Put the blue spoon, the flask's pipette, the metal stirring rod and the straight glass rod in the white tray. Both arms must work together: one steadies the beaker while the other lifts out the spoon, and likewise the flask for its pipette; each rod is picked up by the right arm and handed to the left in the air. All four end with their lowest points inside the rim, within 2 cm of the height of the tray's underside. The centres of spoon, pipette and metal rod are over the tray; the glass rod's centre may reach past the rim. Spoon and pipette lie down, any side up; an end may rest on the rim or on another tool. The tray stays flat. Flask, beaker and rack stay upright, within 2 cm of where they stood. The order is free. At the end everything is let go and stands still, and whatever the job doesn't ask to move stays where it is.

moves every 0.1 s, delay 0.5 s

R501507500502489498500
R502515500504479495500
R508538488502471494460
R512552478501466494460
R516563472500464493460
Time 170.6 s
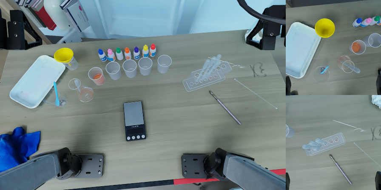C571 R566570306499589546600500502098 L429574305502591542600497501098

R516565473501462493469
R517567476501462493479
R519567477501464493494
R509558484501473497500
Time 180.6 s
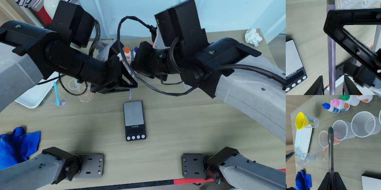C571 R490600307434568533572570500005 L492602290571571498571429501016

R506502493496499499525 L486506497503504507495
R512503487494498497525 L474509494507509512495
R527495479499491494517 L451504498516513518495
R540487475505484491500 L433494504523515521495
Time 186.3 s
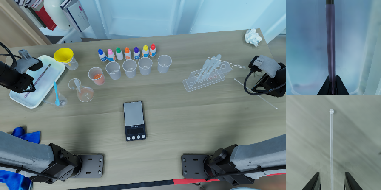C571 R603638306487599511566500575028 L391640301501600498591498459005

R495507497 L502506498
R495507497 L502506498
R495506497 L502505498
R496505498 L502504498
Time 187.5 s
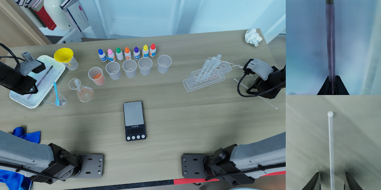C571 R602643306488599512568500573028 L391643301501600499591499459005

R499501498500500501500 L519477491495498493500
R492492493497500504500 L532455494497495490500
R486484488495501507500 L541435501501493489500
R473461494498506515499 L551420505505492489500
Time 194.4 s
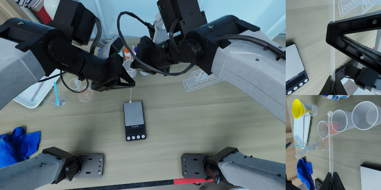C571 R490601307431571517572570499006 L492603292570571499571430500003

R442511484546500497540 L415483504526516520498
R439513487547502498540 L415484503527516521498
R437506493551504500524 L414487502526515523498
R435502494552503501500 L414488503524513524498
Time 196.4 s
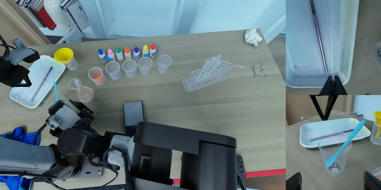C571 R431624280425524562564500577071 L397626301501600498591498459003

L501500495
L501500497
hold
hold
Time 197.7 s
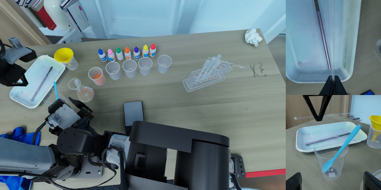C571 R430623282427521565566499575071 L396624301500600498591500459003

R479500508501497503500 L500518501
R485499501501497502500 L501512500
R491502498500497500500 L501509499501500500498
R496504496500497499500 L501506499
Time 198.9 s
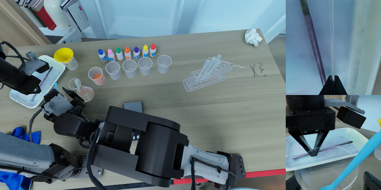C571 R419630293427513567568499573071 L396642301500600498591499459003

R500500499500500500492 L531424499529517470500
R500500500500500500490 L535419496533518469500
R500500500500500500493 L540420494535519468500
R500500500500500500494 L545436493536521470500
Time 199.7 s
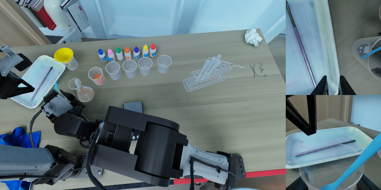C571 R419630292426514566566499575055 L402623297530593519581485444015

L522496501506502490500
L512492503505500494500
L510492503503500495500
L509493502503500496500
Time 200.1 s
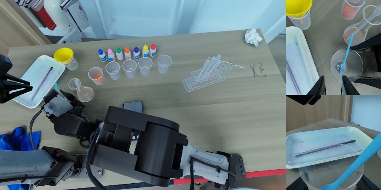C571 R419630292426514566566499575054 L411613294555575537568486428023

L508493503502500496500
L508493502502500497500
L508493502502500497500
L507493501502500497500
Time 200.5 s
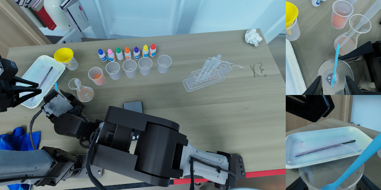C571 R419630292426514566566499575054 L416615294562569539565484425027

L506494501
L505495500
L504496499
L502497499
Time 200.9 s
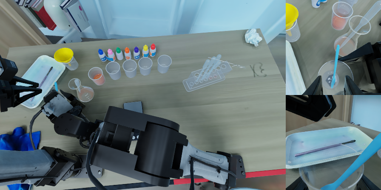C571 R419630292426514566566499575054 L416614294562568540565484425027

L501499499
hold
hold
hold
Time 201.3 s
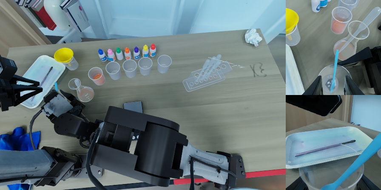C571 R419630292426514566566499575054 L417613295563566541565484425027

L498507510503498504500
L497513520507497508500
L509521521507497509500
L519525520507498508500
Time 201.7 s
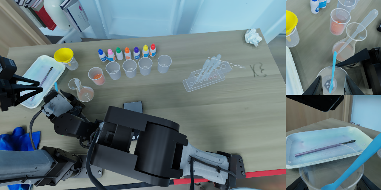C571 R419630292426514566566499575054 L418613294564565541564484425027

L519522514505498505500
L511516512504498503500
L498508512503497503500
L494504511503497502500
L493502509503497502500
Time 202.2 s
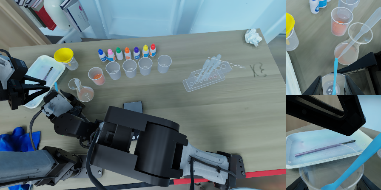C571 R419630292426514566566499575054 L422617297562567542564489424027

L494501507502497502500
L495501506502498501500
L495501506
L497500504501498500473
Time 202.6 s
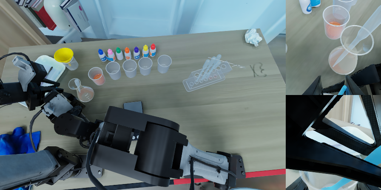C571 R419630292426514566566499575054 L428622298561567542563491423027

L499500501499499499473
L504491497497499498490
L507482494495500496500
L509466495495500496500
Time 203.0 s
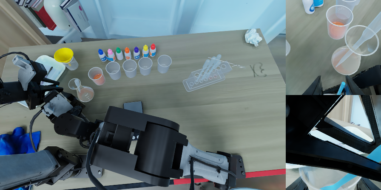C571 R419630292426514566566499575054 L428622299560568543564492424027

L509454497495500496500
L501449502494497501498
L495450505491493505498
L481466511483487514498
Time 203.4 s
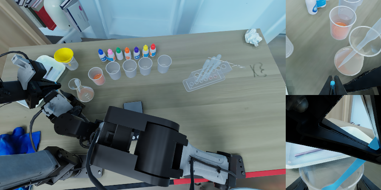C571 R419630292426514566566499575054 L427622299559567544565493424003

L470482515476482522498
R500500500500500500518 L458497525474479529498
R500500500500500500518 L449506533475478533498
R499499498500500500512 L441528529475477533498
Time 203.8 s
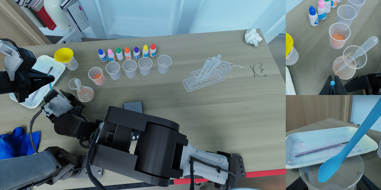C571 R419630292426514566566499575054 L428608301559568544566492425003

R499498496 L436544522475476532498
R505495491500500501500 L435559509470478528498
R511492488500501502500 L436563505466481525498
R521487479500497502500 L443555512471486519498
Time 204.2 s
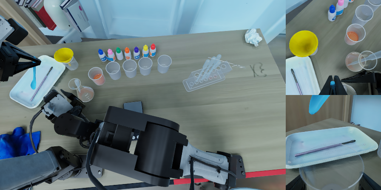C571 R419630292426514566566499575065 L422599309539584538575496434003

R527478471500493502500 L452546517477490515498
R539458463500482503500 L467525512486494511498
R545442458499472504500 L479510504492497508498
R552435472502467508479 L488500496495498506498
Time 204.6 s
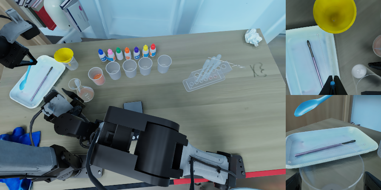C571 R419631292426514566566498575071 L408613315513598515586497449003

R553436490505466513479 L491498496496499505498
R554475523504475509488 L491499497496500505498
R552513538501481502500 L491499498497500505498
R536525529499487498500 L493501499497500504498
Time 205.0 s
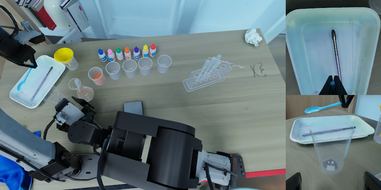C571 R431631283421521558558496581071 L396627320503600495591496458003

R522524514498491497500 L496503498497500502498
R507509495500492499500 L498504499
R501500489501493501500 L500503499
R501498492501496501500
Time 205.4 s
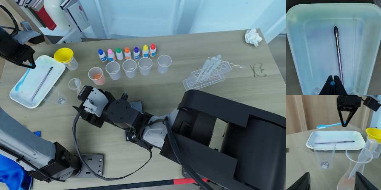C571 R450617288409513538539499592051 L395627320500600494591497459003

R502500494
R502501495
R503502495
R503502496
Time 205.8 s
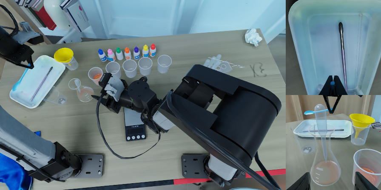C571 R457624297407516533533500594051 L394627319498600491591498459003

R502501498
hold
hold
hold
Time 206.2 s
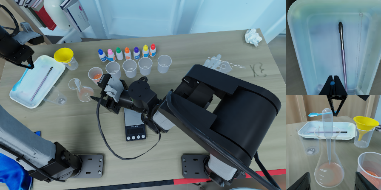C571 R457624296406515531531500595051 L394627319498600491591498459003

R494495501502500503500 L498511505503500501498
R487492501503500507500 L495522510505500503498
R476501504503501507500 L497532505503500502498
R467510507502501507500 L500535501501500501498
R464513510500501505500 L500530500
R467512513499502504500 L500525501500500500498
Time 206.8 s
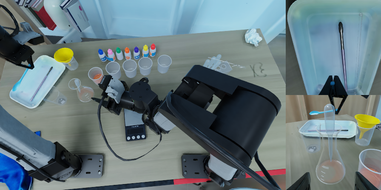C571 R457624295406516530531500595051 L394627319498600491591498459003

R473504514499503504500 L499516501
R477499514500503504500 L499512501
R486499511499503503500 L500509499
R492500509498503501500 L500507499
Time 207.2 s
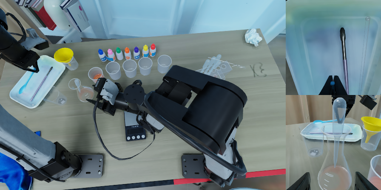C571 R450628295405511528528499596051 L394635319498600492591499459003

R496502506498503500500 L500505500
R497502505498503500500 L500505500
R497502505498502500500 L503502495498501498516
R497502505498502500500 L506499490496502496516
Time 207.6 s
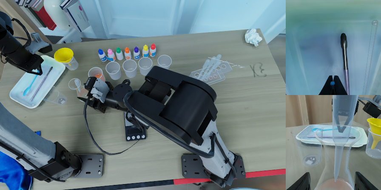C571 R442630298404507528528498596051 L394639319498600492591499459003

R496502504498502500500 L517478491502510489512
R497503504497502500500 L527457492509519482500
R499505502497502499490 L537431492518526476500
R500505501498501499490 L542411492525529474500
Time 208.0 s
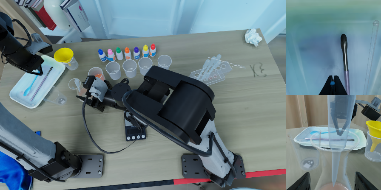C571 R441629298404506529529498596051 L394640319497600492591499459004

R500504500499500499487 L540407497533531477500
R500502499499500499492 L539415502538532480500
R500501500500500500490 L553440484538533480511
R500501500500500499490 L564458467537534479511
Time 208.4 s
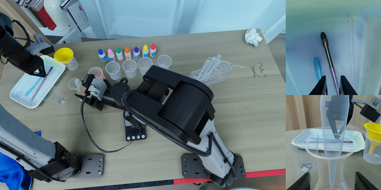C571 R441629300405505530530499595049 L399636317507599492586490450017

R500501500500500500491 L571473449535534479506
L568477449537533480500
L557488462529524484500
L547498474521516488500
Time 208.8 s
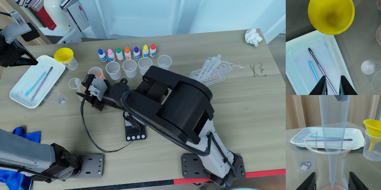C571 R441630300405507531531500595037 L409611317526595518567496426019

L531500489514509491500
L518498497510505494500
L509494503509503496500
L507493503507502497500
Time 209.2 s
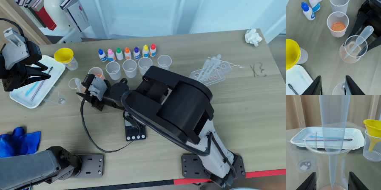C571 R441630300405507531531500595037 L429605301550580532543509410027

L506493502506502497500
L506493502506502497500
L506493501506502497500
L506494501505501497500
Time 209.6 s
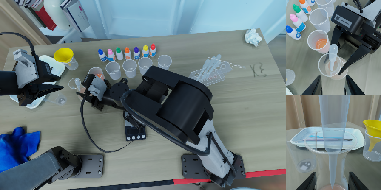C571 R440630300405507531531500595037 L437607295559574534536514408027

L505495501504501498500
L503496501503500499500
L502498501
hold
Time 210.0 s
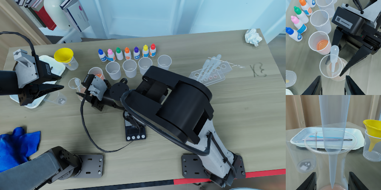C571 R440630300405506531531500595037 L437607295559573535535516408027

hold
hold
hold
L501505509501498501500
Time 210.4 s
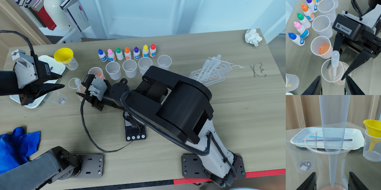C571 R440630300405506531531500595037 L439605296561570537535519408027

L502509519503496502500
L514517518503497501500
L522523515502498500500
L520521508500499500500
L512515507499498500500
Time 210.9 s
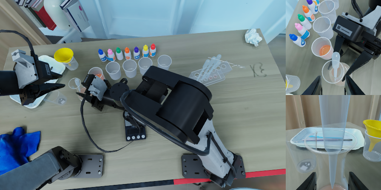C571 R440630300405506531531500595037 L439605296561570538535520408027

L501506508500497500500
L498502506500497501500
L497501505
L497501503
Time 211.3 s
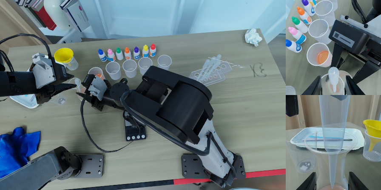C571 R440630300405506531531500595037 L446612298562570537533520408027

L497501502
L497501502
L497501502500499501489
L498501501500499501489
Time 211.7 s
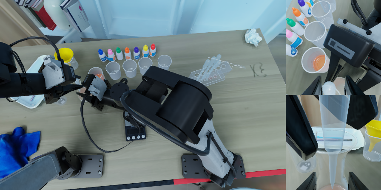C571 R440630300405506531531500595037 L448614299562569537533519408027

L498501501500499501494
L498501500
L498501500
hold
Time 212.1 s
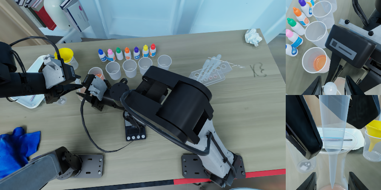C571 R440630300405506531531500595037 L448614299562569537534519408025

L500500498499500500491
L501500496499500499491
L504491491496502491492
L506482487493503484500
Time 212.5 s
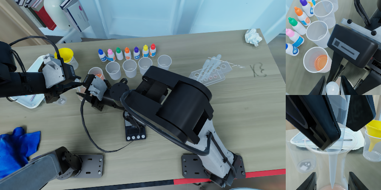C571 R440630300405506531531500595037 L448614300562569538535519408017

L503471491491501481500
L501463497490500480500
L504454497492500485500
L507448496493499489505
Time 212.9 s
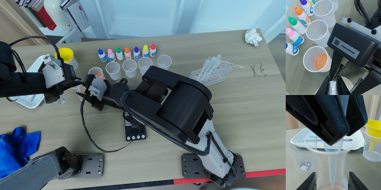C571 R440630300405506531531500595037 L448614300561569538535519408007

L510445493495498497500
L511445492496496504500
L489453497494488514500
L466462503491480522500
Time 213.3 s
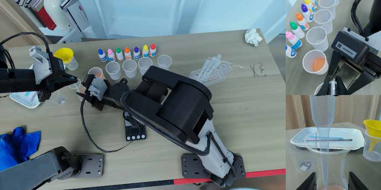C571 R440630300405506531531500595037 L447608299569564533537508407006

R500500500500500499514 L445474515489472527500
R500500500500500499514 L435483522487468529500
R501499501500500500511 L430500528486464528500
R501493502 L427513532486462528500
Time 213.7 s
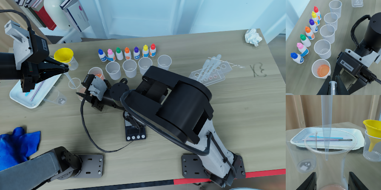C571 R440630300405506531531500595037 L447592300568565534539508408006

R508486500503500504500 L433536528483463526500
R515482498504499505500 L438548526481465525500
R528488493501499500500 L443558521476468523500
R536488490499499496500 L445564516470470521500
